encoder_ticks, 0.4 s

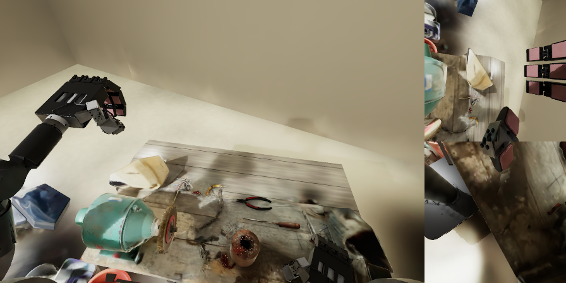R joints 73 -94 -126 -84 92 -70 -79, 281 -301 46, 76 37 -52, 4 -84 -54, 117, tips -37 84 167, 67 209 226, 64 236 200, 63 256 169. L joints 43 68 100 120 -15 -67 162, 603 298 439, 43 -84 -33, -82 -51 25, 65, tips -26 -97 159, -18 -165 176, -26 -185 150, -24 -204 122. Torso joints 125. Base. Camera 109 1 843, 71 0 -71, 0 -100 0
2882,981,610,1092,3097,1252,1153,117,-37,84,167,67,209,226,64,236,200,63,256,169,2533,2823,3187,3413,1880,1289,3889,65,-26,-97,159,-18,-165,176,-26,-185,150,-24,-204,122,125,0,0,2048

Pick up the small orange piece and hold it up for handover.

2887,986,603,1123,3093,1246,1184,117,-36,85,167,70,208,225,64,236,200,64,256,169,2533,2823,3187,3413,1880,1289,3889,64,-26,-97,159,-18,-165,176,-26,-185,150,-25,-204,122,125,0,0,2048
